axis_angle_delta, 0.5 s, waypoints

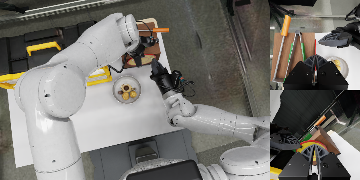R 431 -111 132, 97 16 -19, -2 -70 -72, 0. L 462 -64 164, 0 -29 -96, -100 3 0, 3. Camera 155 31 1025, 19 -4 -98, -21 -98 0

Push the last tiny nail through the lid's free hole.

right position: 1.2 0.1 -0.2; rotation: 0.08 0.86 0.51 0.5; gripper: 0.0
left position: 0.1 0.1 0.0; rotation: -0.73 0.58 -0.35 0.1; gripper: 0.0
